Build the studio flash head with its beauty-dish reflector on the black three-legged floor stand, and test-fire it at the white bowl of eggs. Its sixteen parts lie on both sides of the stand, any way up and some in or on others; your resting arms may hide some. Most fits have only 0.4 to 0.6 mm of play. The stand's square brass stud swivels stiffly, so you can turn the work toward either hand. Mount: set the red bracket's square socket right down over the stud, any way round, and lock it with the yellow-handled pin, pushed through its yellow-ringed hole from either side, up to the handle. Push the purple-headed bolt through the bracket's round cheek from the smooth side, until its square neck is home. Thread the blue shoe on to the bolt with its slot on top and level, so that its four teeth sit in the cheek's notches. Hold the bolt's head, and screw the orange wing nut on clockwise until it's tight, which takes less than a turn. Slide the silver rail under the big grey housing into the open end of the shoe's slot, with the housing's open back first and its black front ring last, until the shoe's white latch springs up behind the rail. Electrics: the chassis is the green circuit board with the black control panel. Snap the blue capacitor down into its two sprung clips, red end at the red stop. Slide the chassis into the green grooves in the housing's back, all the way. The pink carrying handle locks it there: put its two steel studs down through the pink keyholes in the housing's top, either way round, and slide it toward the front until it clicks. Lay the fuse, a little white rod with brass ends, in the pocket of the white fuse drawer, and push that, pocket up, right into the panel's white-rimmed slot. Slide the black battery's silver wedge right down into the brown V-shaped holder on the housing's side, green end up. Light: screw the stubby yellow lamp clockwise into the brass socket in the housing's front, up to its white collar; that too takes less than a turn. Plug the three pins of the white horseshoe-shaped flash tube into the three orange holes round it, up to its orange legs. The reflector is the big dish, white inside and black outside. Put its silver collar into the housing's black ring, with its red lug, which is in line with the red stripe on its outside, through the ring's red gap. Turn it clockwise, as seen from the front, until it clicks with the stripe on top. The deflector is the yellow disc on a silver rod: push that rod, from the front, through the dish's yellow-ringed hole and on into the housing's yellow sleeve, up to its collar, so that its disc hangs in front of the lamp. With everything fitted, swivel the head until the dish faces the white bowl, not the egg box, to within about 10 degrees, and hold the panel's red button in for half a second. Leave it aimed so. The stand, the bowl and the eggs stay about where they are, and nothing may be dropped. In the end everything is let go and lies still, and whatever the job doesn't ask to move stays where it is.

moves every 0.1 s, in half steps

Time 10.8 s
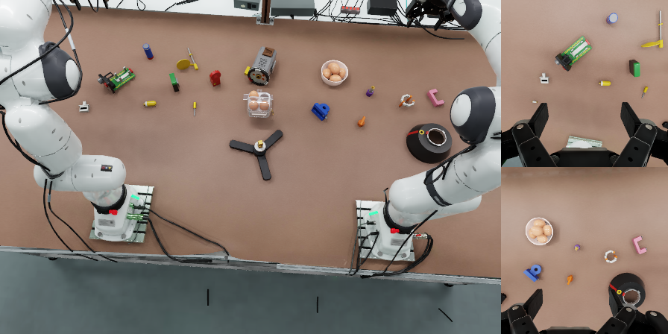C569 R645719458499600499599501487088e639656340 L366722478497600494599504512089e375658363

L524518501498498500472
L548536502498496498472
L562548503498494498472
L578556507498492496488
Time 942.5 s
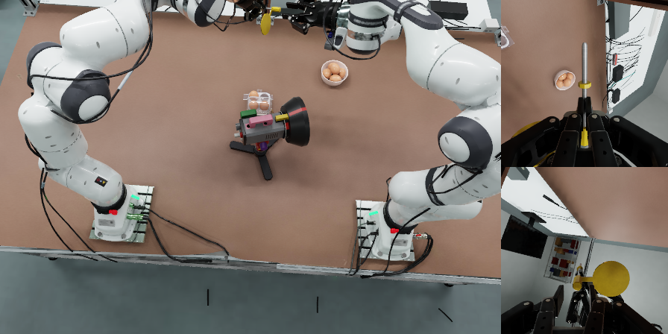C569 R528705463415530543462521410038e627655332 L513711471548578541521444581005e398661360

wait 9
R492502502
R480506509500498498500
R473510513
R471512519
R471516521500496498500
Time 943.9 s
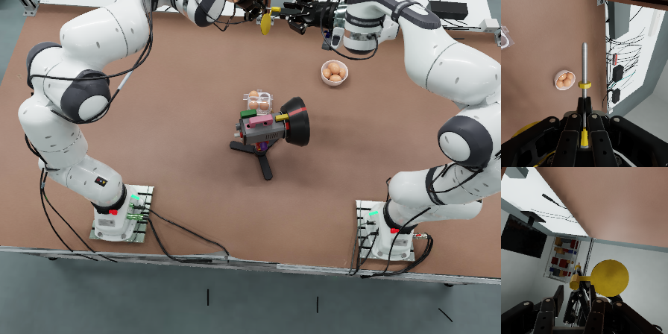C569 R526705463415530543462522410038e627655333 L513711471548578541521444581005e398661360

R477516521
R479516521
R477516521
R475516519
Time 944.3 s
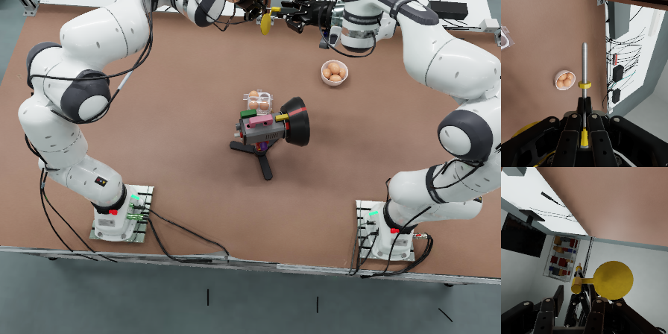C569 R524706465414529542463521410038e627656336 L513711471548578541521444580005e398661360

R471518517
R475516513
R480516511
R486514511
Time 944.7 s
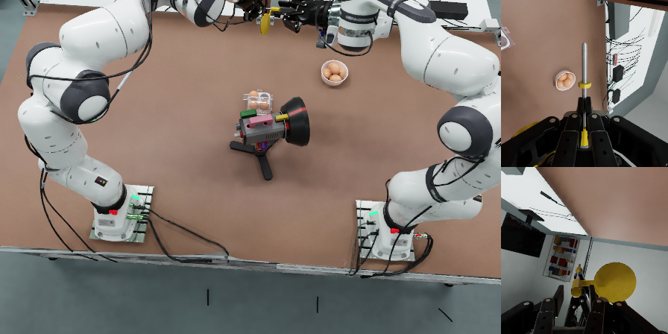C569 R522706466414529542463521410038e628657339 L513711471548578541521444580005e397660360

R488512508
R490512508
R490512506502498494500
R490512506
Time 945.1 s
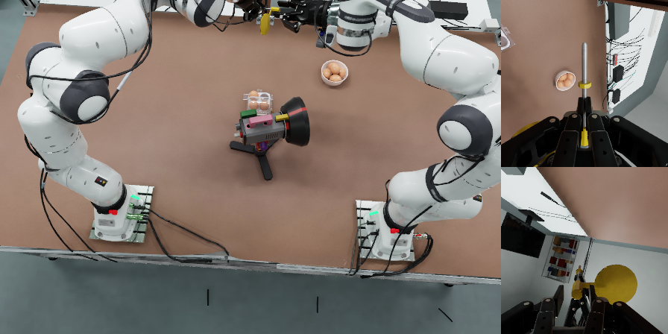C569 R521707466414530542464523410038e628657340 L512711471548578541521444580005e397660360

R492508506
R496504504
hold
R504498502
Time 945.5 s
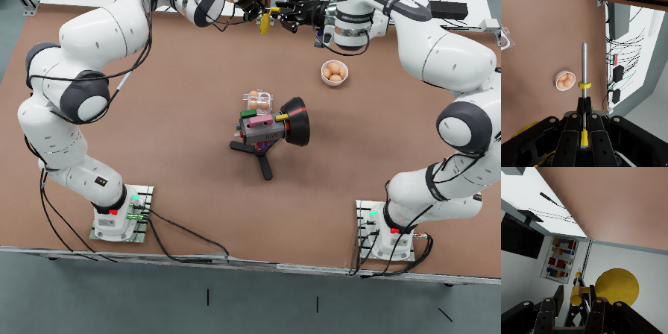C569 R520708467414531542464523409038e628658342 L512711471548578541521444580005e397660360

R504498500
R502498498
R502498496
R502498496
R502498496
R502498496
R502498496
R502498496
R502498496
R502498496
R502498496
R502498496
R502498496
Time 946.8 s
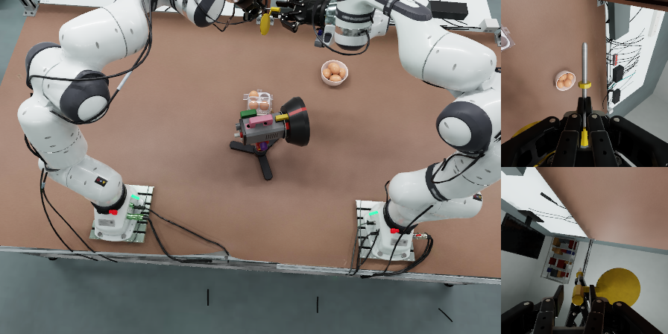C569 R521708467414531542464523410038e628658342 L512711471548578541521444580005e397660360

R502500496
R502500496
R502502496500498500462
R502504496500498500462
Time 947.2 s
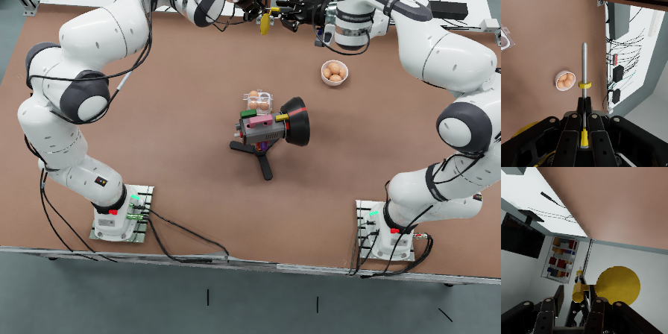C569 R520707467414530542464523410030e628657342 L512711471548578541521444580005e397660360

R502504498500498500463
R502506498500500500478
R504504500500500500485
R504504500500500500485
R504504500500500500485
R504504500
R504504500
R504504502
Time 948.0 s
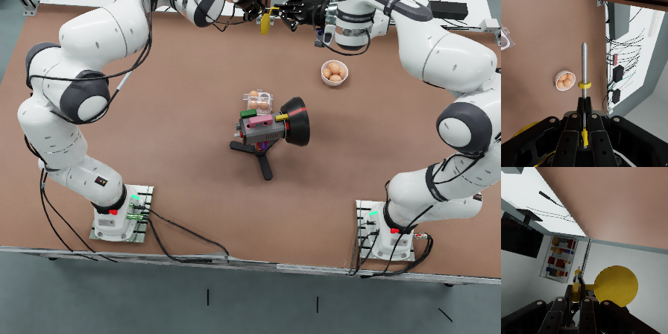C569 R520707466414530541465522409015e628657341 L512711471548578541521444580005e397660360

R504504502
R504504502
R504502502
R504502502
R504502502
R504502502
R504502502
R504502502
R504502504
R502502504
R502502504 L502498500500500500516
R502502504 L502498500500500500516
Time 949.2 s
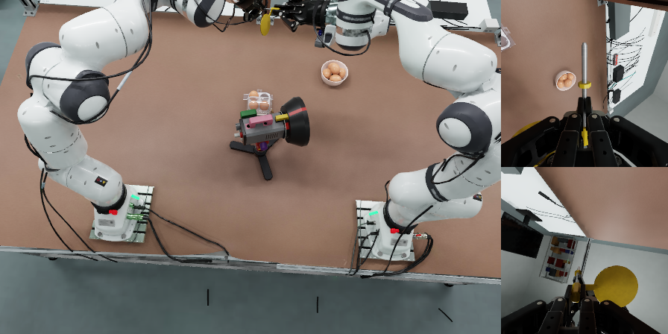C569 R521708466414530541465522409015e628657341 L513711471548578541521444580010e397660360

R502502504 L502498500500500500516
R498496502 L500500500500500500506
R488486496 L500504500
R482484495 L500506498
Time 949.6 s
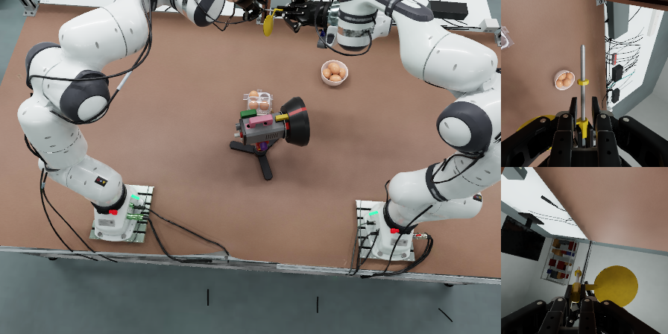C569 R523710467415531542464522409015e628657341 L513710471548577541521444580021e397660360

R482484495 L500506498
R484486495 L500506498
R488488498 L500506498
R492492502 L500506498
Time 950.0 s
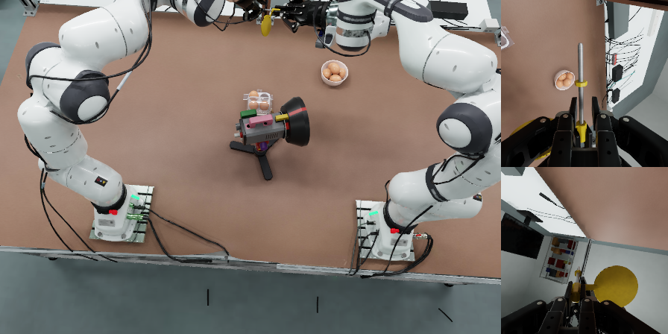C569 R521708466414531541465523409015e628657341 L513710471548577541521444580021e397660360

R498496504 L500506500
R500500504 L500506500
R500502504
R514518509504496498490 L486478489
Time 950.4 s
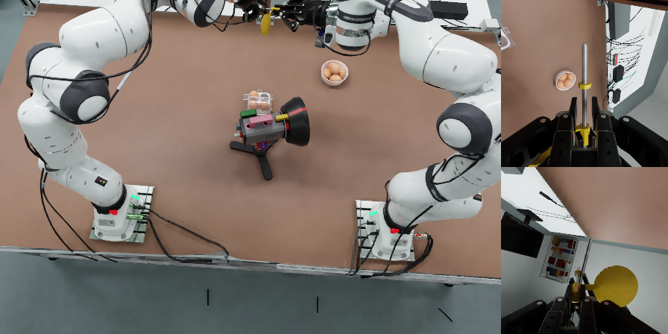C569 R521707466414530541465523409015e628657341 L513711471548578541521445580021e397660360

R529534515510490498490 L473454475
R537542519512488498490 L465442469
R559556512518482497490 L461440466502508508540
R574562501522478497490 L459450466507518516540
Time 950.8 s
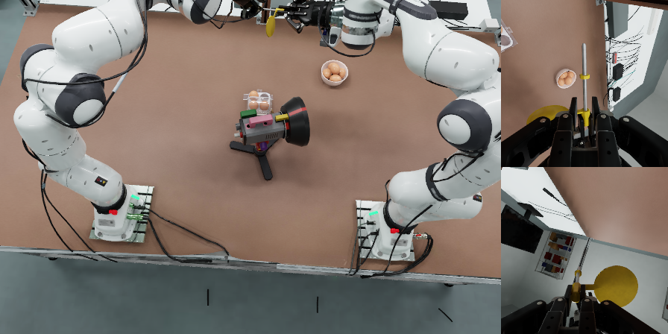C569 R526711468412528538471531410015e629657342 L511705468547578541524444579028e396659357

R574558491522478497490 L463464471507520518540
R579556479522478497490 L471472477507522520540
R581552467522480497490 L479478479507522520540
R584550457522478495490 L483478479507524522529
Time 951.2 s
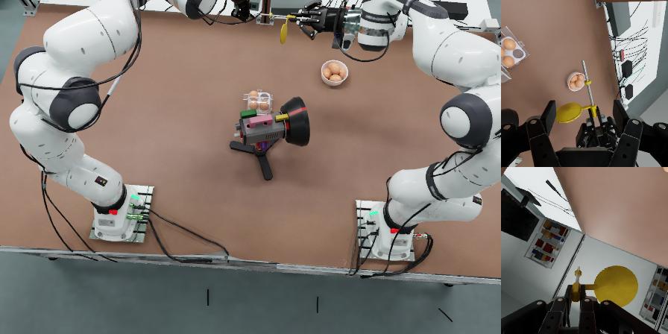C569 R536718468408524532481543412015e632658343 L507702464544582538539445574079e395658354

R566538459516484495490 L487480485507518516516
R570536451516486495490 L487482485507518516500
R572536441516484493490 L487484483509520518500
R581542433518482493490 L485486479509524522500
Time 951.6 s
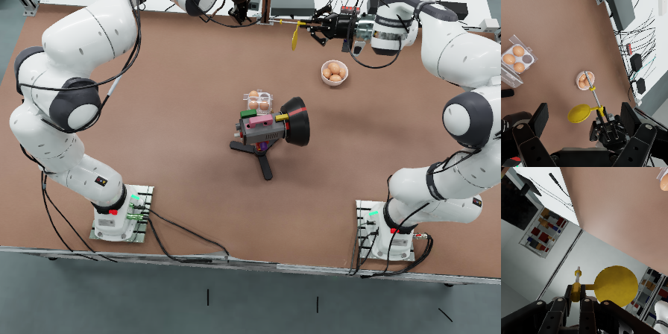C569 R545721464406520527486552416015e634657342 L507702461542584535551447568088e395658354

R570538441514486493490 L485484485509518518500
R571542437514486491490 L487486483509518518500
R571546429514484491490 L489488478509520520500
R579550421518480491490 L489490474509524524500
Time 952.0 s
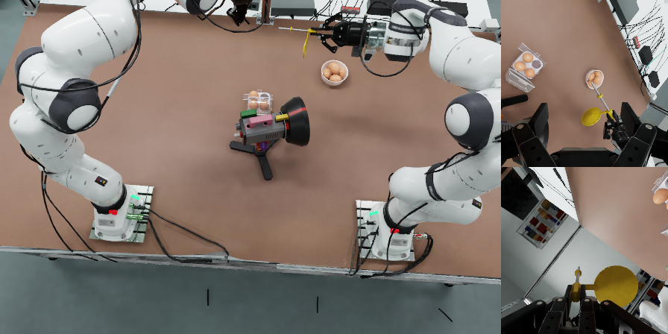C569 R555725459404517524491560421015e635656340 L507702457538587532562450560088e395658354

R565542431512484492490 L491488480509518518500
R567544429512484494490 L493490478509518518500
R565544423514482493490 L495494476509520518500
R571548413518480493490 L495498470509524522500
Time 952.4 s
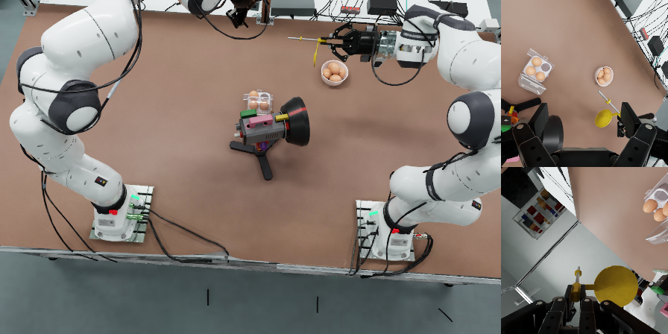C569 R564729453403515519496568427015e637656339 L507703453534589530572454552088e395658353

R559542426512484494490 L495494478509518518500
R561542421512484496490 L497494476507520518500
R559544414514482495490 L497498474507522518500
R564548403518480495490 L499500470507526520500
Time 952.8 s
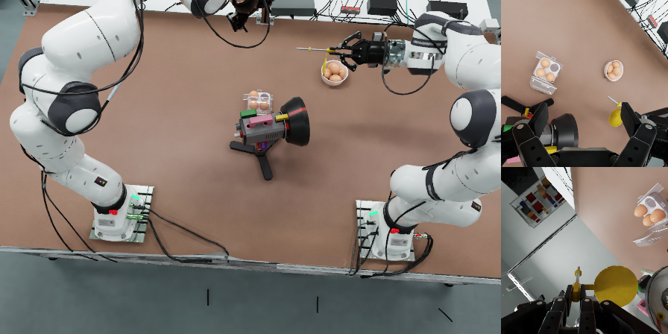C569 R572734446402513514500575434015e639656338 L508704448530591528581460542088e396658353

R551542418512484496490 L499498480507520516500
R551542416514484495490 L503502478507520516500
R548544408518482497490 L503504476507522518500
R550548396522478497490 L507508470507526520500
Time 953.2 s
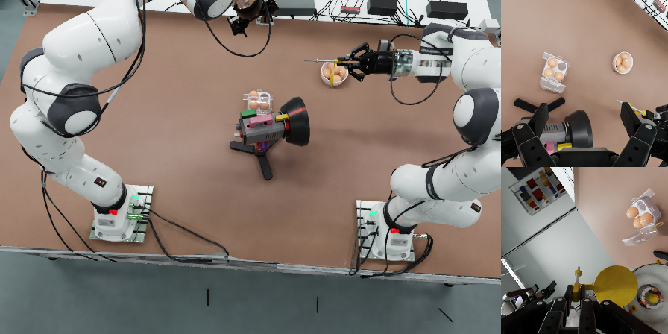C569 R579738437401511509504582443015e640656338 L509706443526593526588466532088e397658352

R549554388524476501490 L511514464507532522500
R545556386526476503490 L514516461505534522500
R536552396522478503490 L515516467505530520500
R524554395524476505490 L519522465505534522500
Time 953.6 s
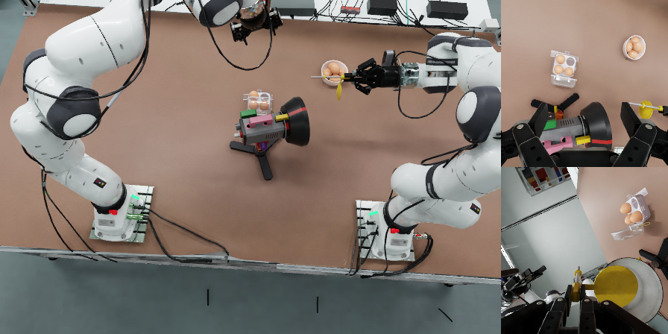C569 R585744425400509502507590458015e642656338 L510709435521595523596475516088e398658351

R514556391528474509490 L522528461503538522500
R508546410520476507490 L521522471503530518500
R496546412522476511490 L525528467501532518500
R486544410527474513490 L525532463501536522500
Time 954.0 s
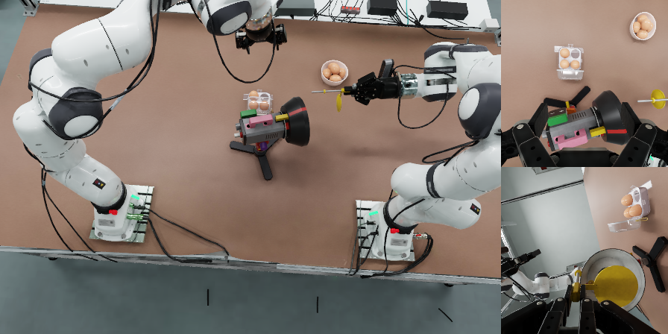C569 R585749415400506495507596474015e644657341 L512714427515597519599485499088e400658352

R472542411533472515490 L528538455501544524500
R456540414533472517490 L534544449499546524500
R445532426531472515490 L536546446497548524500
R439526434527474513490 L534548449497548524500
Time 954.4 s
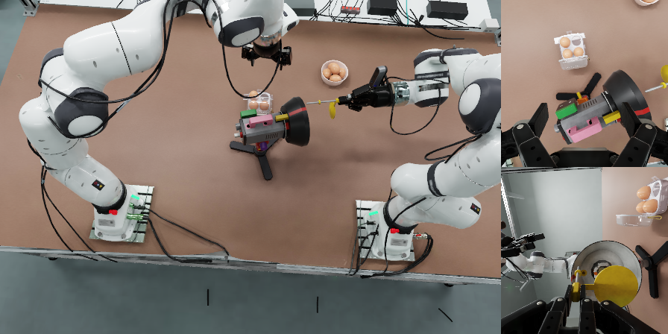C569 R579753407401500487501600495015e646658345 L516721417507599515597497476088e403660353

R442518444514478509490 L534550453495548522500
R446514454506484504490 L534550455495548522500
R450512464498488502490 L532552457493550520500
R453512472496494500490 L532552457493550520500
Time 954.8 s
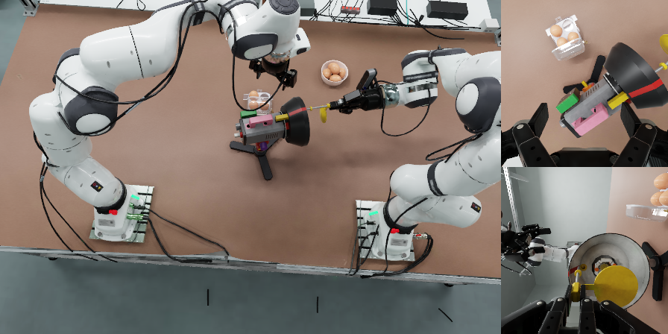C569 R571753403402498480498600501015e645659347 L519730407499600509588506452088e408663356

R457512474496496498490 L530552459491550518500
R459514474494496498490 L530552461491548518500
R473516473494496498490 L529552465489548518500
R483516475494498498490 L527552469489548516500
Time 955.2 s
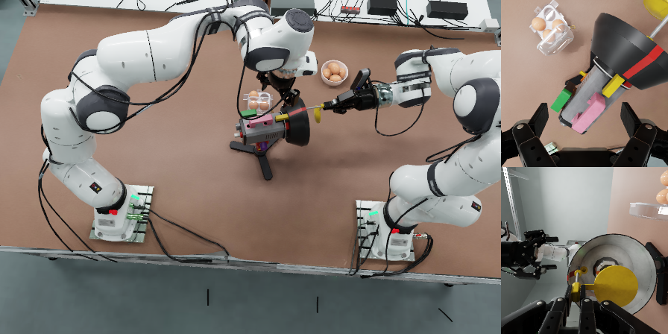C569 R566753403402498479498600502015e644659347 L522738398491599504572510431088e414667359

R491516476494498498490 L525552473487550517500
R495516478494498498490 L523550475485550515500
R495516478494498498490 L519548479485548515500
R495514478494498498490 L519546483485546513500
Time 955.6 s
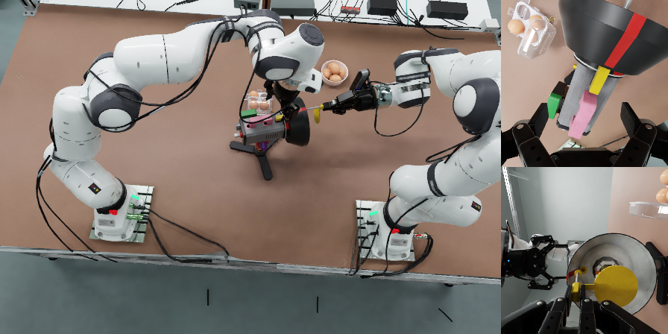C569 R566754402402498479498600501015e643659347 L523747393483599499551508415088e420672362

R495514480 L516542489484544511500
R495510484 L514538493486540511500
R498504492 L510532500486536509500
L510526504488532508500
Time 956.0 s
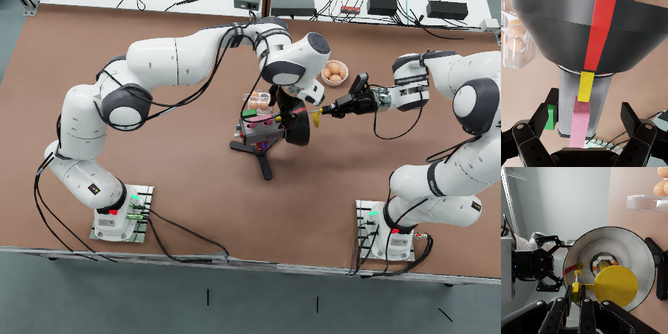C569 R565755399402498479498600499015e643659347 L523753390477597495532502405088e424677365

L508522506490526506500
L508520508494520504500
L508516508496514502500
L506514510500508500500
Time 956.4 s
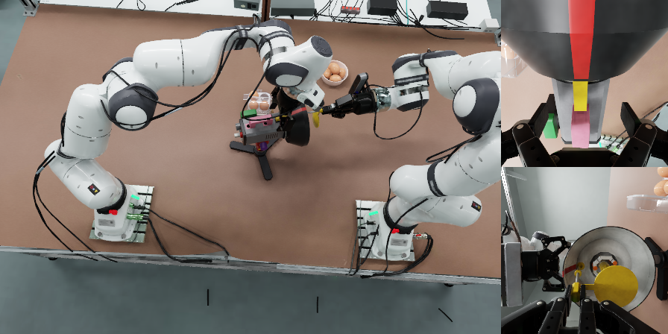C569 R565755399402498479498600499015e643659347 L523757389474596492523498403088e426680367

L504514510
L502514510
L502514510
L502512510
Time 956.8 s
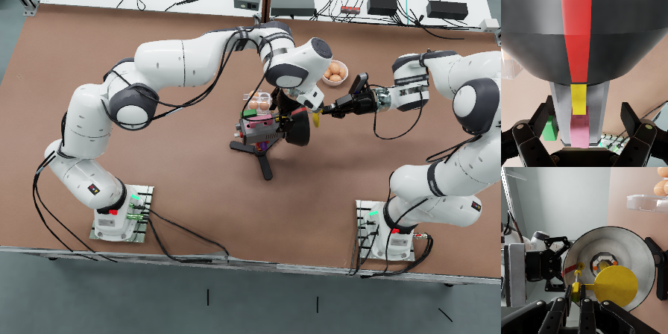C569 R565755399402498479498600499015e643659347 L523758389473596492522498403088e426680367

L504510512
L507508514
L507506514
L507506514
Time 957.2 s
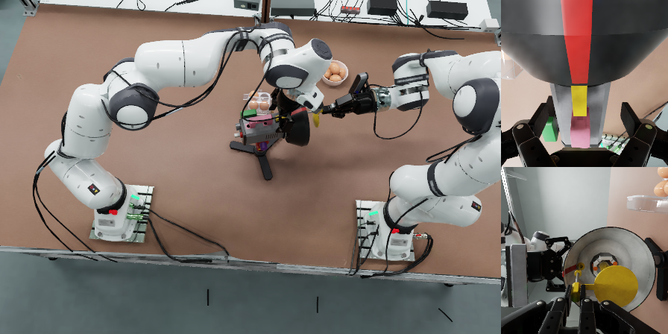C569 R565755400402498479498600499015e643659347 L523759389473596493522499402088e426680367

L504506510
L502504506
L500502504
hold
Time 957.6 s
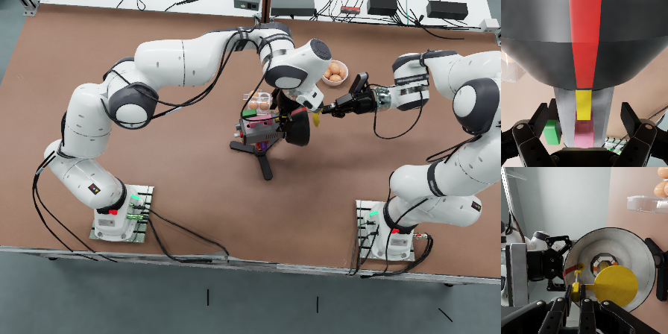C569 R565755400402498479498600499015e643659347 L523759390474596494522499402088e426680367

hold
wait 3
L500506500
L500512500
L498514500
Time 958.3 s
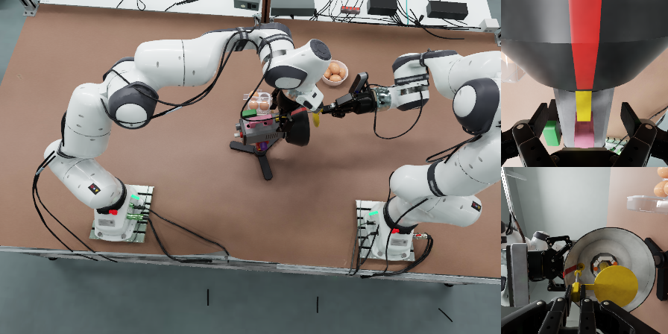C569 R565755400402498479498600499015e643659347 L523760390474596494521499402088e426680368

L496518500
L494518500
L494516500
L494516500
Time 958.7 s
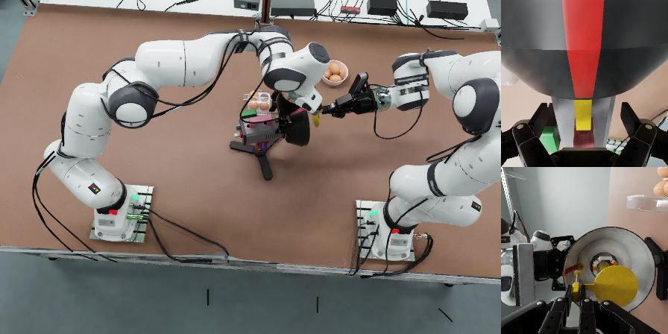C569 R565755400402498478499600499015e643659347 L523763390474596493521499402088e426680368

L494516500
L494514500
L492512500
L492512500
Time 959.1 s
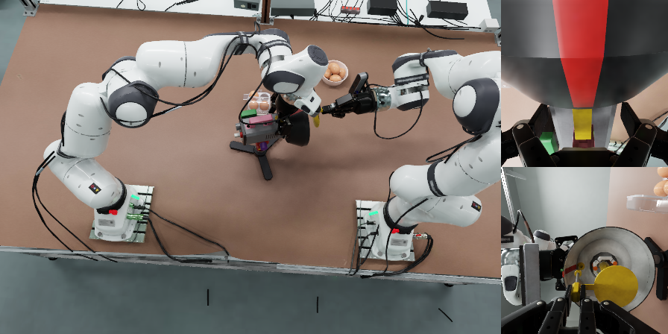C569 R565755400402498478499600499015e643659347 L523765390474596493521499402088e425680368

L492510500
L492506500
L494502500
L494498500
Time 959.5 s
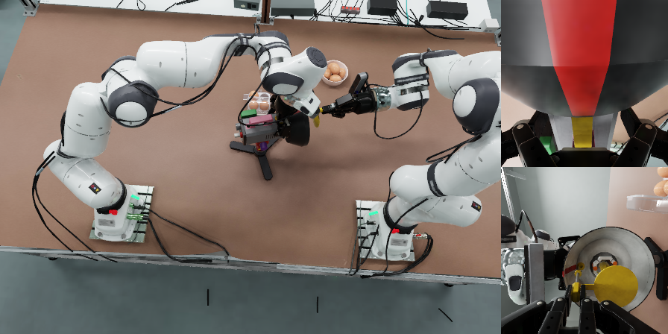C569 R565755400402498478499600499015e643659347 L522767390474596493521499402088e425680369

L496496500
L496496502
L496496502
L494496502
L496496500
L496496500
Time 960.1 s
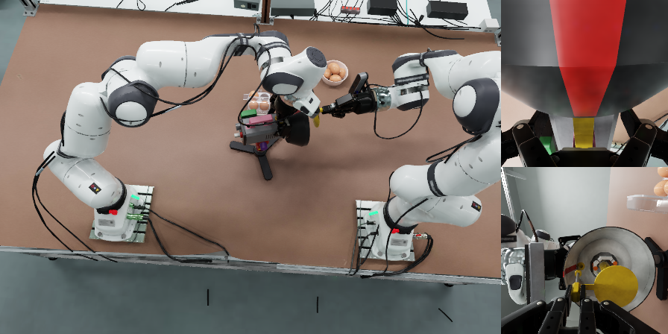C569 R565755400402498478499600499015e643659347 L522767390474596493521499402088e425680369

L496494500
L496494500
L496496500
L496496500
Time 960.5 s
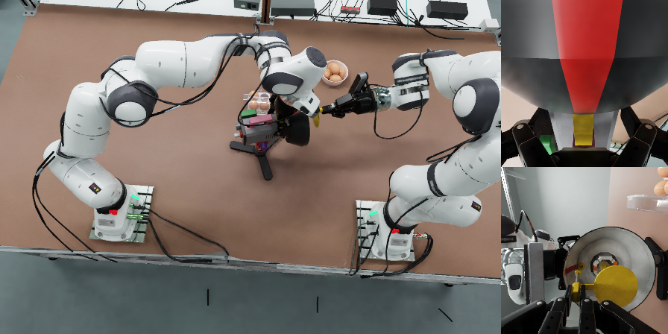C569 R565755400402498478498600499015e643659347 L522766390474596494522499402088e425680368

hold
hold
hold
L500502500498500500460
